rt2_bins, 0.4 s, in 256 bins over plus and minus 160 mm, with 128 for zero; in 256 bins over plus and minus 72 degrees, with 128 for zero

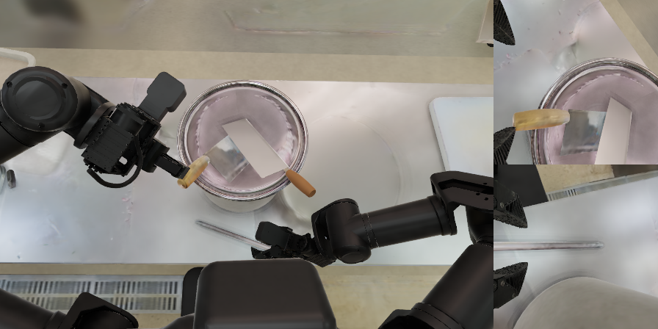R 219 -33 110, 17 51 -84, 94 -34 -1, 46. L 375 193 419, 29 -2 -96, -54 -83 -15, 95. Camera 130 21 1055, 33 -2 -94, 1 -100 3

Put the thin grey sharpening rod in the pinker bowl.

0 131 133 123 129 127 130 129 128 128 128 128 128 128 0
